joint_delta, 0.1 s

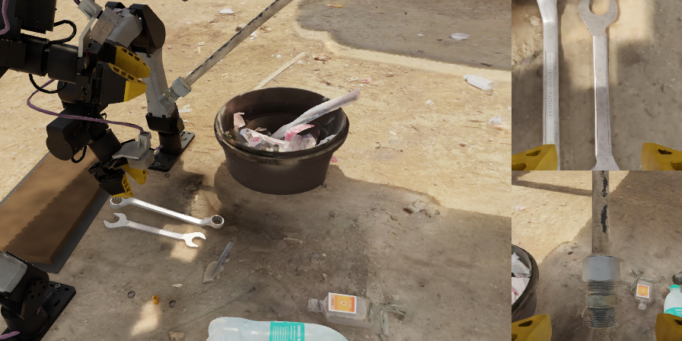R joints 77 64 90 -52 53 21, 185 -91 435, 90 35 -27, 37 -93 2, 55. L joints -91 100 80 -69 -28 -88, 74 -8 129, 47 -1 -88, -4 -100 -1, 46. Camera 549 -677 743, -23 77 -59, 96 28 0

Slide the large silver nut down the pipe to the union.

done
